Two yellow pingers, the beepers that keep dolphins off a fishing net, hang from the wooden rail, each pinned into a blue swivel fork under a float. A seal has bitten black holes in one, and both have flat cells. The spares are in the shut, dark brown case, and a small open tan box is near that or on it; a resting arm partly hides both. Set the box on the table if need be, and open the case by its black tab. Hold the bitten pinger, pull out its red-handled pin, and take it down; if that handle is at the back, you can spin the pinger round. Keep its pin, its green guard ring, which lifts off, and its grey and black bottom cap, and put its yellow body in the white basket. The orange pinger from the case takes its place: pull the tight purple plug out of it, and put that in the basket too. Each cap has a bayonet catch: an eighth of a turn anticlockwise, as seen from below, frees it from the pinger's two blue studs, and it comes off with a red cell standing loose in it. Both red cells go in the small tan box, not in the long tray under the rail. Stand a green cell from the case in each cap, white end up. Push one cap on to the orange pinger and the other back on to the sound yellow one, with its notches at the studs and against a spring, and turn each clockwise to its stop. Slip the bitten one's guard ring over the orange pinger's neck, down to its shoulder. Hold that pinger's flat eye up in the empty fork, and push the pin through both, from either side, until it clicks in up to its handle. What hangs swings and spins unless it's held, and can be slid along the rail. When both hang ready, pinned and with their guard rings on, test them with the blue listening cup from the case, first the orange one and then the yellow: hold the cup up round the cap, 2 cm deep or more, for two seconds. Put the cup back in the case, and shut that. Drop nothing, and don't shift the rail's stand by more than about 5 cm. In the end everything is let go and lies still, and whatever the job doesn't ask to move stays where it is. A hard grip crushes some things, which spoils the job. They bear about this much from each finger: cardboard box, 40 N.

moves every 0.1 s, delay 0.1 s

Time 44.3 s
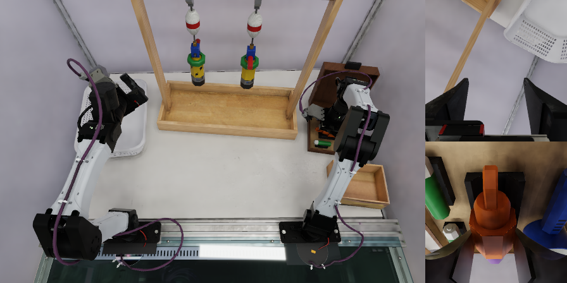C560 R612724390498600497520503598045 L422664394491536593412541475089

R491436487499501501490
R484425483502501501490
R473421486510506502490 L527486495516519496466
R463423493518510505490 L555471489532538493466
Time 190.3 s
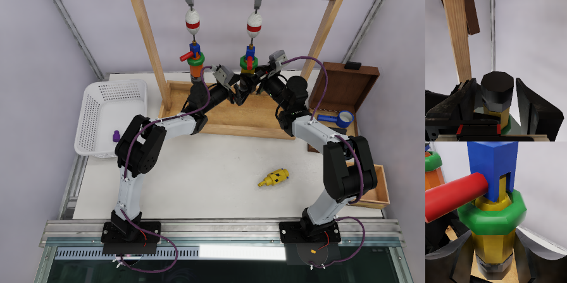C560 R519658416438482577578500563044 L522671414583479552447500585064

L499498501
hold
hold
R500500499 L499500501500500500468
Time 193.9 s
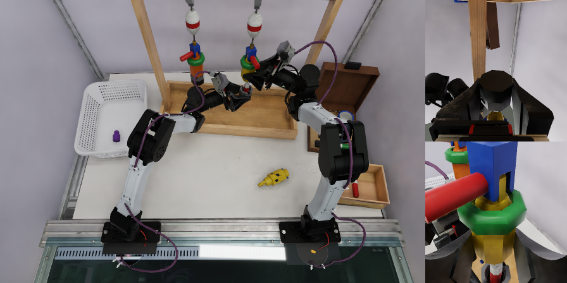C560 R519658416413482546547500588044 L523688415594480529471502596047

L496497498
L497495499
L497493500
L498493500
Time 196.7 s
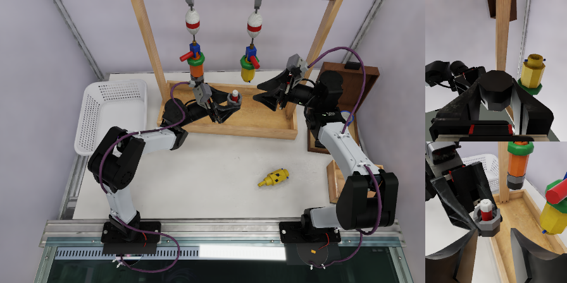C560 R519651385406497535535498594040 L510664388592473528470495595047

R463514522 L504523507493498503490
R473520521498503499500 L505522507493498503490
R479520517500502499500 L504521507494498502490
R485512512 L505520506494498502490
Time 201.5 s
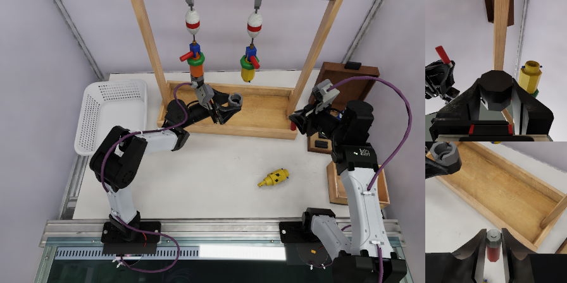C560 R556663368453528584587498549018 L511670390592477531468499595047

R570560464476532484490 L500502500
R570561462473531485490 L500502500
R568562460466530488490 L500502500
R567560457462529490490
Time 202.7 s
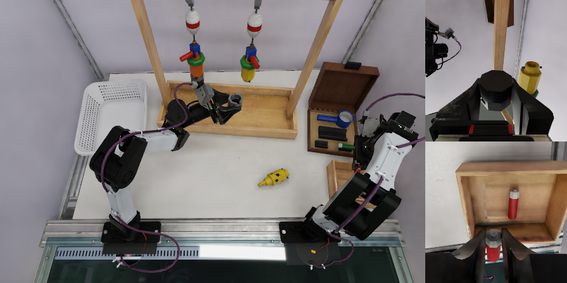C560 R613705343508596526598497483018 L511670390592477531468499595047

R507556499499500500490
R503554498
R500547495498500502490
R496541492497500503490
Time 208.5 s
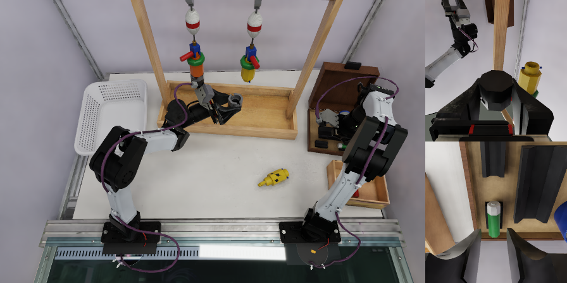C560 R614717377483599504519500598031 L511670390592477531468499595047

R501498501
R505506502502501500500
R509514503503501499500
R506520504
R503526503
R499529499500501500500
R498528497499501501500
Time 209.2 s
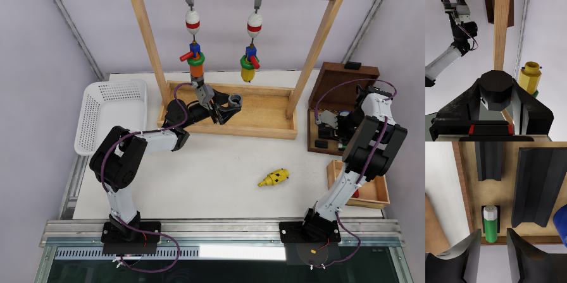C560 R614722378484599505518498598031 L511670390592477531468499595047

R499521498
R500514499
R501509499
R500507499
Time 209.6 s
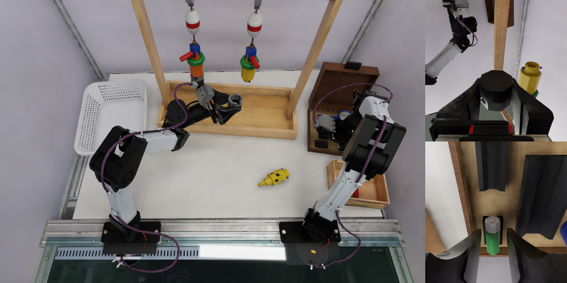C560 R614725377483598504518499598031 L511670390592477531468499595047

R500508498
R500508498
R500506498
R501503499
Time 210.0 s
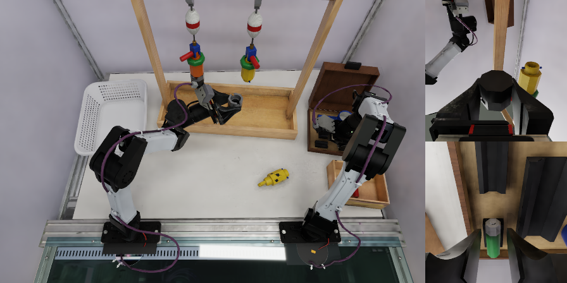C560 R614726377483598504518499598031 L511670390592477531468499595047

hold
hold
hold
hold
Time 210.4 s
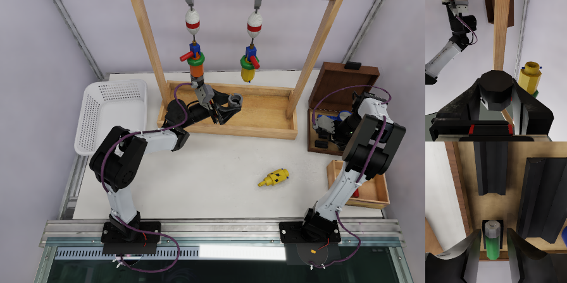C560 R614727377483598505518499598031 L511670390592477531468499595047

R501501498499501500476
R502501497499501500476
R502501497499501500483
R502501498500500500490
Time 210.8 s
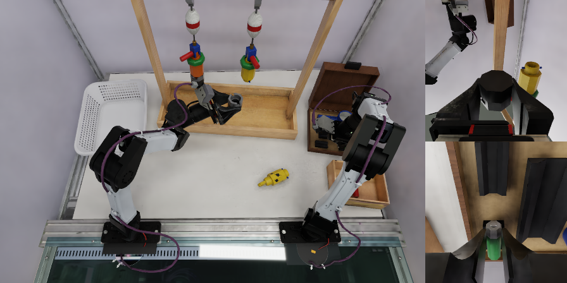C560 R614727377483598504519499598018 L511670390592477531468499595047

R502501498500500500490
R502501498500500500490
R502501498
R502501498
R502501498
R502501498
R502501498
R502501499
R501500499
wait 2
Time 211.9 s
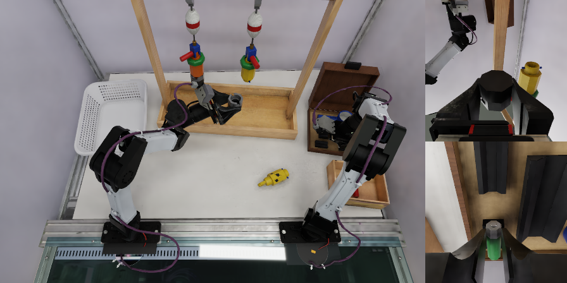C560 R614727377483598505519499598018 L511670390592477531468499595047

hold
R496483492496500501490
R492465484493500503490
R484443480494502503490
R476424477497503502490
R468414490510509500490
R462410502521515498490
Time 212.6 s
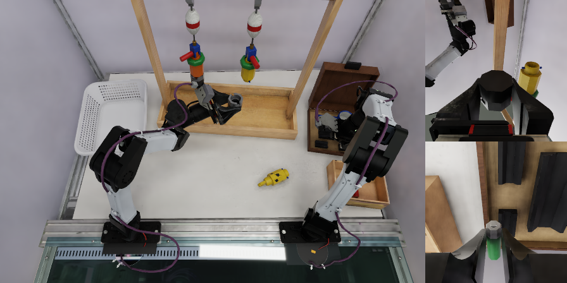C560 R611714371481598501522503598018 L511670390592477531468499595047

R447413518537521503490
R436421527547526509490
R427429527552526520490
R424427533556523527490
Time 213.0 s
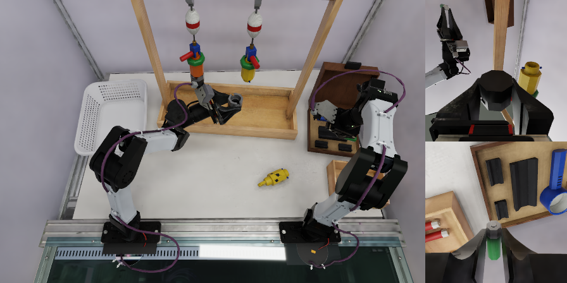C560 R595693372483591538541471587018 L511670390592477531468499595047

R423424535554516536490
R422421534552510541490
R422418531545501546490
R420416526540494548490
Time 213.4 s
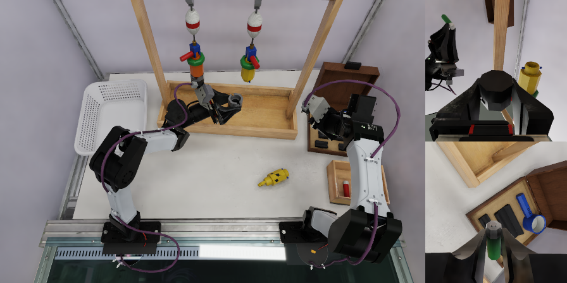C560 R573680376468557575564455562018 L511670390592477531468499595047

R420413522532486549490
R419413516527481549490
R420412511520475547490
R420414506515470544490
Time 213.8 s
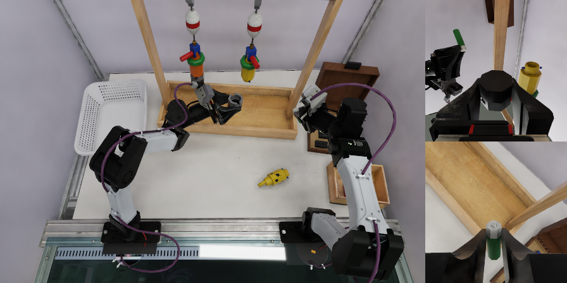C560 R552666381441520578574474562018 L511670390592477531468499595047

R422418505509466540490
R424422502505463536490
R429425502505464529490
R434423503508467524490
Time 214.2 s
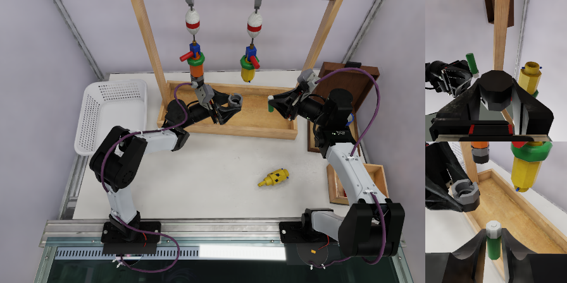C560 R531657386418498557556503582018 L511670390592477531468499595047

R444436504512476517490
R451454506513484512490
R459474504511491507490
R463485504509495505490
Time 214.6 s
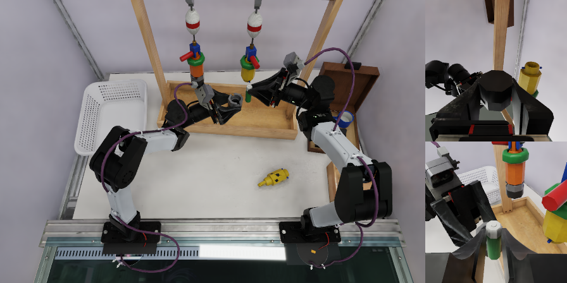C560 R516652389408488538537508592018 L511670390592477532467500594047

R474481502509498504490
R479478500508498504490 L504498496
R482477497507498503490 L507497493501503500490
R482476496507497503490 L507497492501503500490
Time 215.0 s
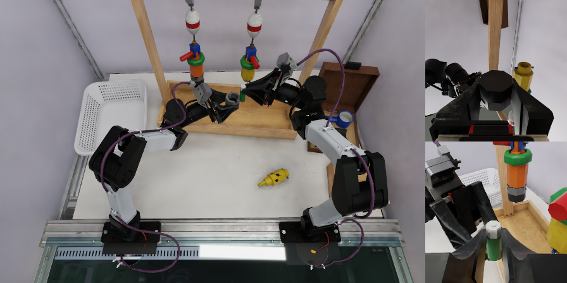C560 R514653391409486538538507592018 L509671392591478535464501593047

R482476496507497503490 L507497492501503500490
R482476496507497503490 L507497493501503500490
R484477496507498503490 L507498493501503500490
R491481497506499503490 L505498494500503500490
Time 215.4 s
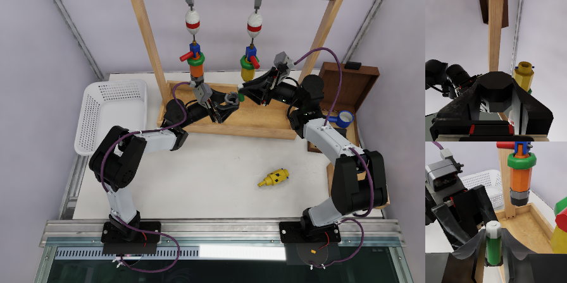C560 R509650390407485534534505594018 L511671391591477534465501594046

R501487502504502502490 L501498498
R508494506501504502490 L494498507
R510498508500504501490 L488497515500495499490
R508499506500503501490 L486497518500493499490
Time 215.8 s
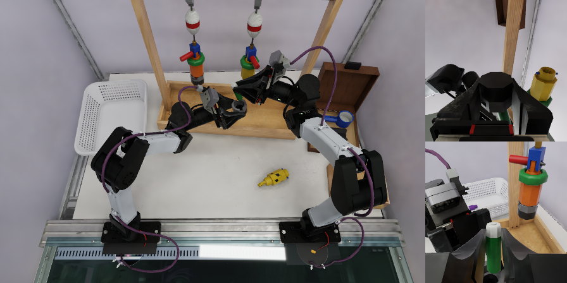C560 R507647389407482532533502595018 L515671385594478526474499596046

R507500504 L489497515500494499490
R504501503 L494497510500496499490
R502502501 L498497505
R500502500 L500497503
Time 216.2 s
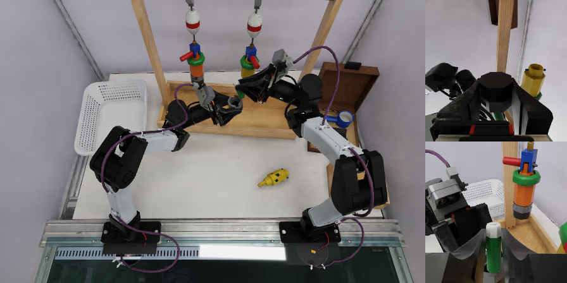C560 R509647390408481534535502594018 L512671388593478529470499595046

R500502500 L499499502
R500502499
R500502499
R500502499
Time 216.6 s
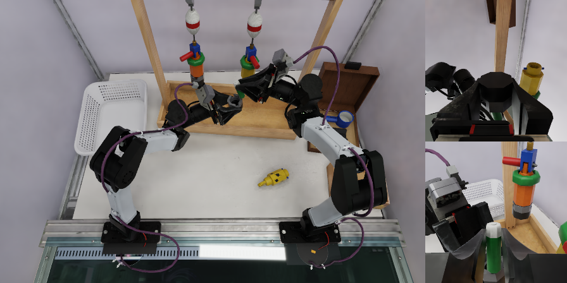C560 R509646390408481534535502594018 L512670389593478530469499595046

R500502499
R500502499
R500502499
R500502499
R497494495507499505490 L500498499499500497490
R495486491515497510490 L500495498499500494490
R492489489518497512490 L501496499499500493490
R491493490517496513490 L501500499498500494490
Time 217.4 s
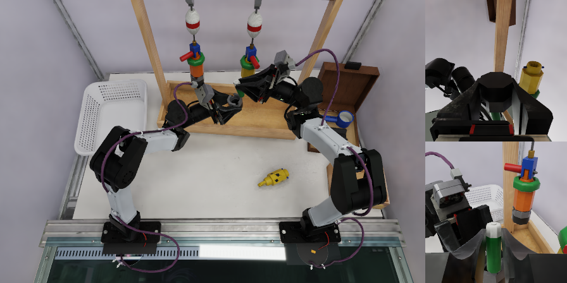C560 R509645389409473531534495594018 L512668389592474531468501595046

R489503492512496511490 L502507499498500497490
R486508494508496510490 L502514500
R489509495504497507490 L503515500
R492506496501498504490 L503514500
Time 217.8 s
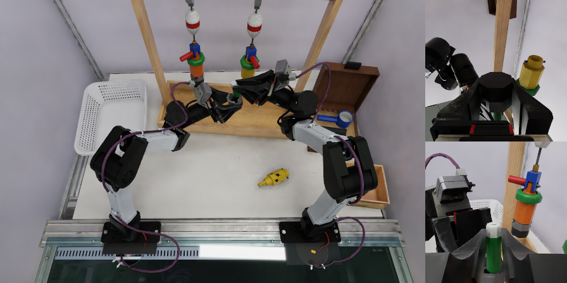C560 R506647389411463525531488594018 L511667389591472531468503595046

R495502496 L502513499
R497498497 L502514499
R496500498 L503515499497501502490
R496501498 L503515499497501502490
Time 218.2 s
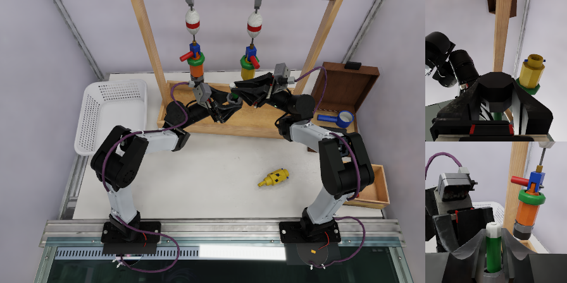C560 R506647388411461523530487594018 L511666389590471531468502595046

R497502499 L502515499497501502490
R498502499 L502512499
L501509498
L501504498
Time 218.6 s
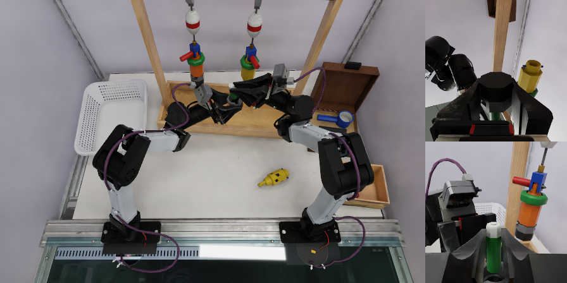C560 R505648388411461524530488595018 L512670389591473531468504595046

L500501498
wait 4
L500497499
L500495498499500501490
L498491499
L496488500
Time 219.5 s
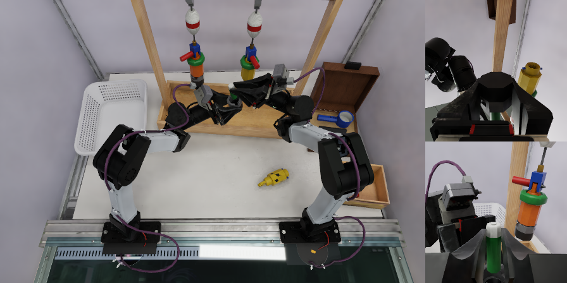C560 R505648388411461524531489595018 L512671389591474532468505595046

L495483500
L496477498
L495473498
L495472499
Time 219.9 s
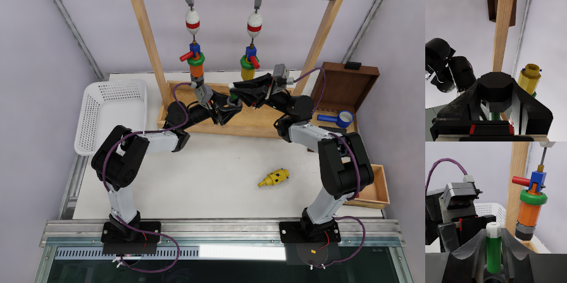C560 R505648388411461524531489595018 L511670389591475532468506595046

L494470500
L494468500503499498490
L495469501504499498490
L496471502504499498490
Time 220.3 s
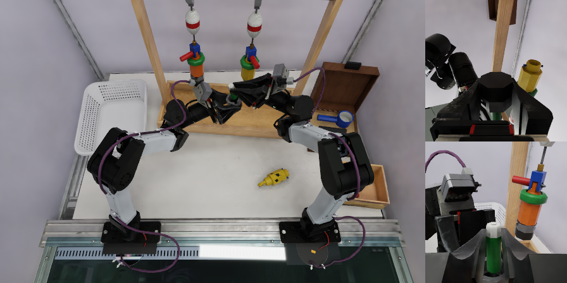C560 R505648388411461524531489595018 L511667388591476532468507595046

L497476502504500498490
L497478502503500498490
L497479502503500498490
L497478502503500498490
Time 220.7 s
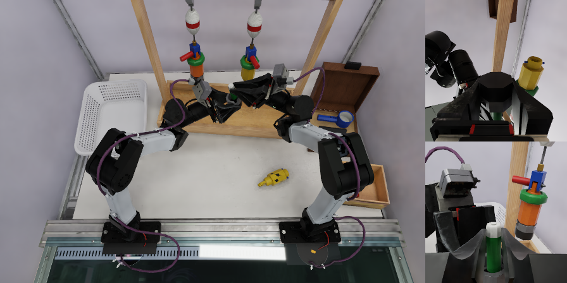C560 R505648388411461524531489595018 L511666388591475532468507595046

L497480501503500498490
L497485500
L499494500
L499499500
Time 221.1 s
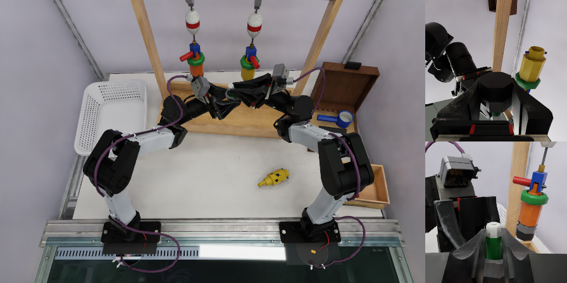C560 R505647387411461524530489595018 L510661389591473532468504595046

hold
hold
hold
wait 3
R500501501500501500525
